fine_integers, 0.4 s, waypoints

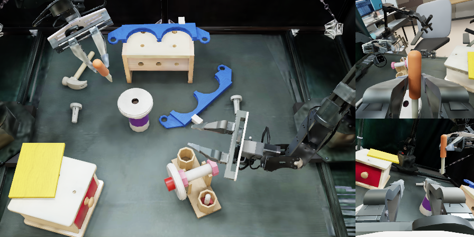R -112 -68 195, 28 96 -8, 91 -24 33, 32. L 45 147 252, -82 -46 -34, -39 89 -25, 20. Camera -500 -11 857, 55 -3 -84, -2 -100 2
-11167,-6832,19536,-13297,-14116,-15945,3198,4481,14701,25245,2380,-19342,5186,2008

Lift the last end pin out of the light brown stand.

-11427,-6704,19187,-16246,-6427,-9936,3164,4904,16216,21750,228,-21813,4685,565
